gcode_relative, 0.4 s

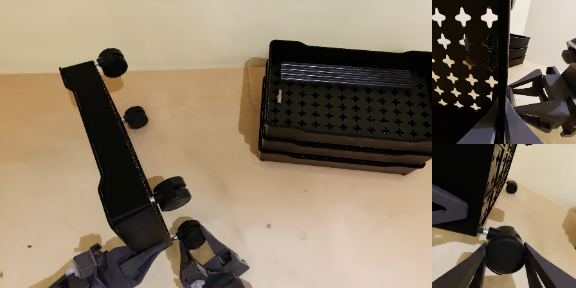R 393 82 70, 83 49 -27, 55 -79 28, 43. L 376 139 105, 56 -83 1, -82 -55 15, 5. Camera 279 36 692, 43 1 -90, 0 -100 -1

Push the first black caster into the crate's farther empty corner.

T1 G91 G1 X-5.7 Y11.8 Z-0.6 A1.1 B0.2 C1.0 S0.0
T2 G91 G1 X-1.4 Y1.3 Z-1.3 A0.0 B0.0 C0.0 S0.0
